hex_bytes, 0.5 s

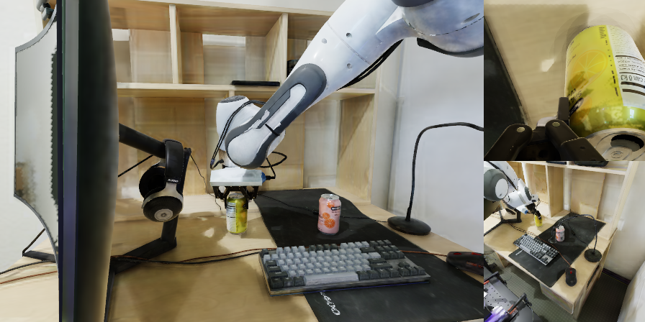R -17 262 725, 2 94 34, -100 1 5, 63. Camera 351, 0 16 99, 100 0 0

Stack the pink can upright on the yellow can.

80A7FD80480980D7EC00E
